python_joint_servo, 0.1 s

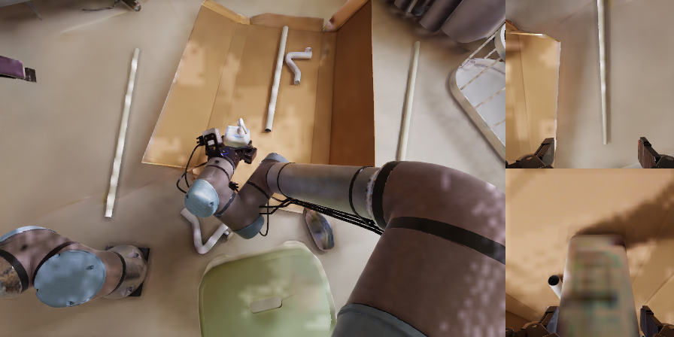R joints 146 -56 109 -172 -138 54, 416 82 105, 80 -15 -58, 18 98 -1, 87. L joints 72 -127 112 -103 -80 -15, 371 488 431, 50 2 -86, -1 100 1, 88. Camera 76 1 756, 35 4 -94, 5 -100 -2
right.servo_j([2.556, -0.979, 1.895, -2.995, -2.412, 0.939])
right.gripper.move(0.087)
left.servo_j([1.264, -2.225, 1.955, -1.794, -1.402, -0.261])
left.gripper.move(0.088)

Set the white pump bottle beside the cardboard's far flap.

right.servo_j([2.537, -0.950, 1.898, -3.044, -2.402, 0.913])
